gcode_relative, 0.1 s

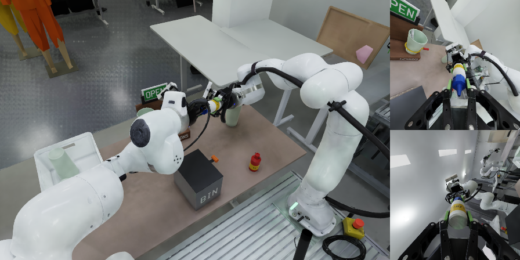R 400 -129 358, -38 82 42, -2 45 -89, 47. L 368 -53 397, 38 -82 -42, -27 -53 80, 35. Camera -182 337 982, 59 -38 -72, -54 -84 1

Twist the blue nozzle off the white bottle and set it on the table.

T1 G91 G1 X0.0 Y0.0 Z0.0 A0.0 B0.0 C0.0 S6.4
T2 G91 G1 X-2.6 Y6.1 Z3.4 A0.0 B0.0 C0.0 S0.0
